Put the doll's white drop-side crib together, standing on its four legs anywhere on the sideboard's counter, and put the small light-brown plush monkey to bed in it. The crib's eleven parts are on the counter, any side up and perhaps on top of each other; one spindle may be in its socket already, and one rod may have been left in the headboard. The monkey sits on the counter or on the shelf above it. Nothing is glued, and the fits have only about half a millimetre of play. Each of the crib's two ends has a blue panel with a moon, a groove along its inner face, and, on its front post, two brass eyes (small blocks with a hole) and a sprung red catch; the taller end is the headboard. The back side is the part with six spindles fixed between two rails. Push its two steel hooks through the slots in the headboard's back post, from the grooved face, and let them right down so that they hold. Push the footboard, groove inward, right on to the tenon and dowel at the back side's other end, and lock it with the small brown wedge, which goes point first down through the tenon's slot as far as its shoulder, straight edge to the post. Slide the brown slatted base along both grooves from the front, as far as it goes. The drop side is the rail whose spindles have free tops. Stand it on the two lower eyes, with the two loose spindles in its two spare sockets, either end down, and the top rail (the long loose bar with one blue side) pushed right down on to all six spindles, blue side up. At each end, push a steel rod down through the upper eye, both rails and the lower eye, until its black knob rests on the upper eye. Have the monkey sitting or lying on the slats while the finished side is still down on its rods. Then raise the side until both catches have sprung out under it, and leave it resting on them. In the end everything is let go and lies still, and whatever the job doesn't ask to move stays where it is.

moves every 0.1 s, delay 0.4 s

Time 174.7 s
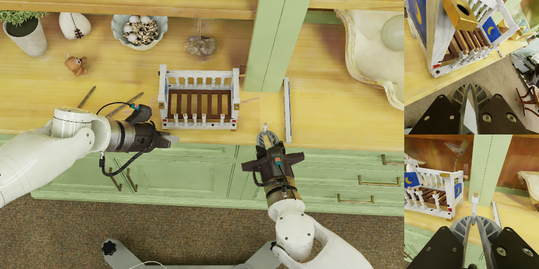C567 R536744361489528595599495513006e596703235 L484750358569568525570446453000e391668282

R450498514
R458499516
R474502518
R484503517
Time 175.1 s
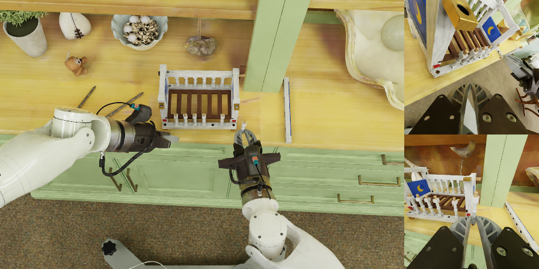C567 R520744363489527596599499512006e586712239 L484750358569568525570446453000e391668282

R494506512
R497507506
R499505502
hold
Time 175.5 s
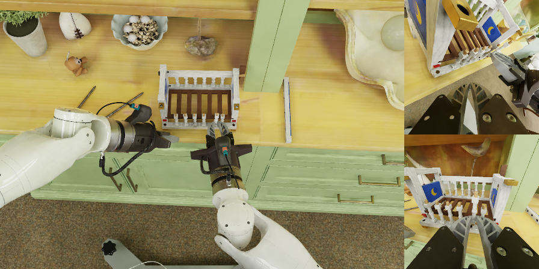C567 R508745370489527596599499512006e575718246 L484750358569568525570446453000e391668282

R499497501
R499497501
R499498501
hold
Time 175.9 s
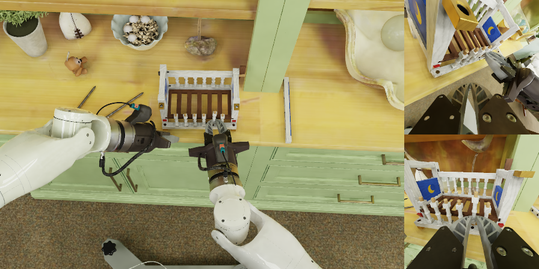C567 R507748371489527596599499512006e573719247 L484750358569568525570446453000e391668282

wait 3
R500503500500500498495
R499506499500500496495
R500507498500500496495
R500505499
R501504500
R501504500
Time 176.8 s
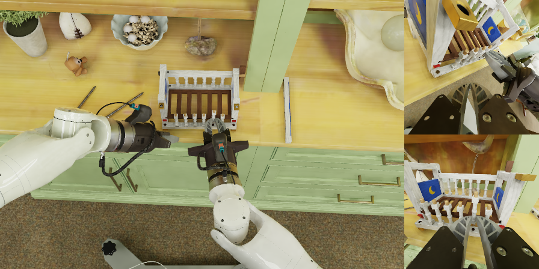C567 R507748371489526596599497512006e573719248 L484750358569568525570446453000e391668282

R501505500
R501506500
R501506499
R500505500
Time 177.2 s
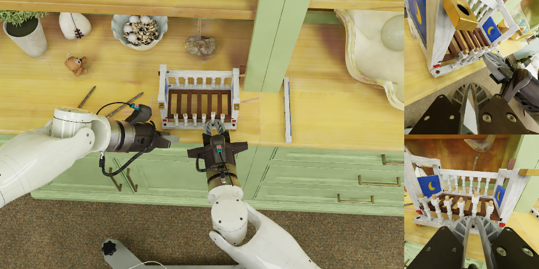C567 R507749371489527596599495512006e572719248 L484750358569568525570446453000e391668282

R499504500
R499503499
R499503499
R500503498
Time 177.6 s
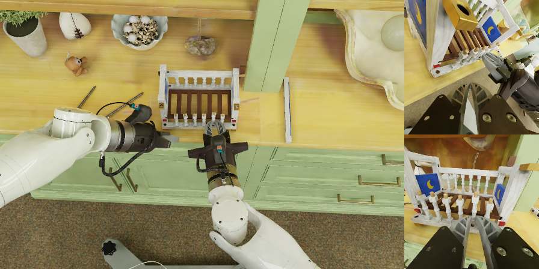C567 R507750371489526596599495512006e572719248 L484750358569568525570446453000e391668282

R501504498
R501503499
R501504499
R501504499
R501504499
R501503499
R501503499
R500503499
R500503499
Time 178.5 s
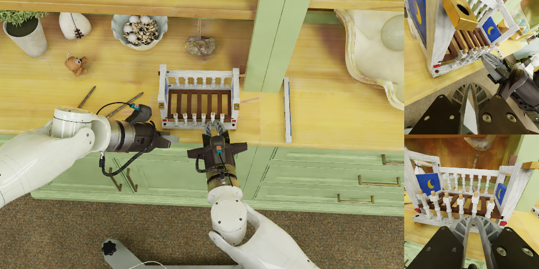C567 R507750371489526596599495512006e572719248 L484750358569568525570446453000e391668282

R500502499
R500502499
R500502499
R500502499
R500502500
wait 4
R500499499
R500496499
R500497500
R499492502
R500493502
R500494502
R500494502
R499494501
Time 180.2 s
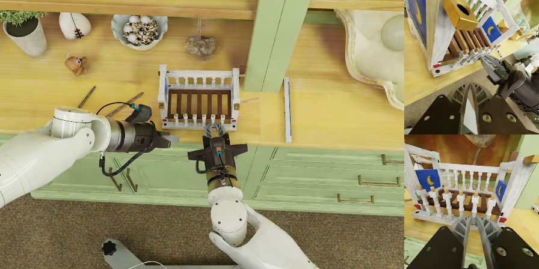C567 R507752370489528595599494513006e572719248 L484750358569568525570446453000e391668282

R498494502
R498494503
R499494503
R500494504
R499495503
R499496502
R500496502
R500496502
R499496502
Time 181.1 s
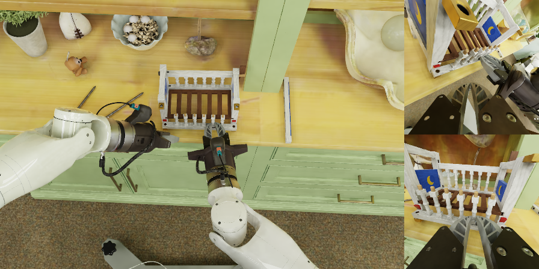C567 R507752371489528595599495512006e572719248 L484750358569568525570446453000e391668282

R499496502
R499496502
R499496501
R500496501
R500497501
R499497501
R500497501
R500498501
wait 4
R500501500
R500503500
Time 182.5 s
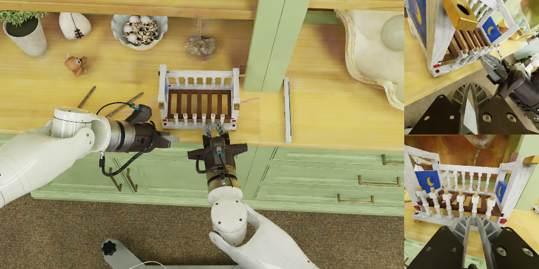C567 R507752371489527596599495512006e572719248 L484750358569568525570446453000e391668282

R500503500500500500514
R500503500500500500508
R500502499500500500505
R500503499
R500503499
R500503499
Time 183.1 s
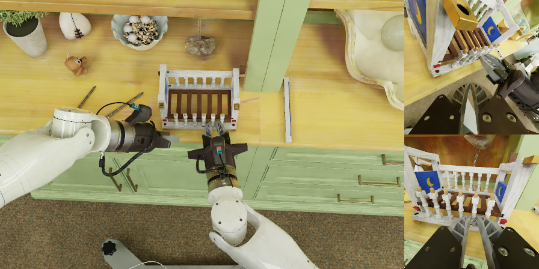C567 R507751371489526596599495512014e572719248 L484750358569568525570446453000e391668282

R500502499
hold
R501499491
R502497484
R502496481499499498500
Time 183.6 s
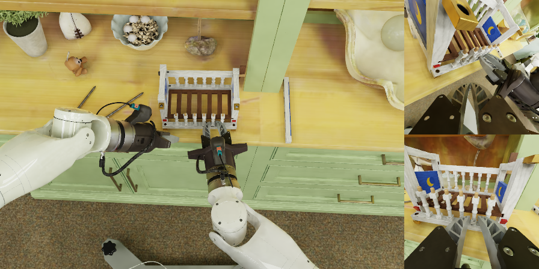C567 R507752371489526596599495512014e572719247 L484750358569568525570446453000e391668282

R502495482499498495500
R502493487498496489518
R502494491496495485518
R504490496495494480511
R505488497495492477500
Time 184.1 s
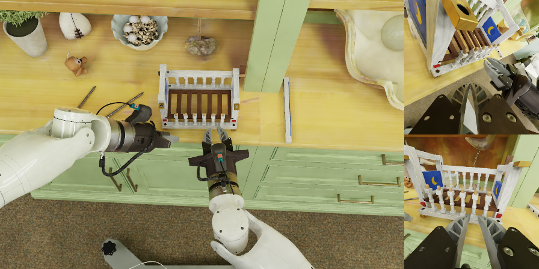C567 R508750365489527596599492513014e575718245 L484750358569568525570446453000e391668282

R508487499495490477500
R510489499494490477500
R513490501494489478500
R512490501494488478500
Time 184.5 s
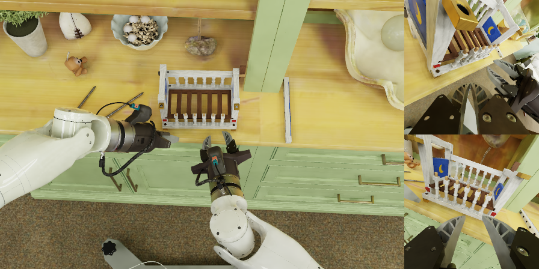C567 R510749361490539592591466524031e580715248 L484750358569568525570446453000e391668282

R517490503494488478500
R516490504494487478500e523456531
R520490506494486478500e526436540
R521491506494485478500
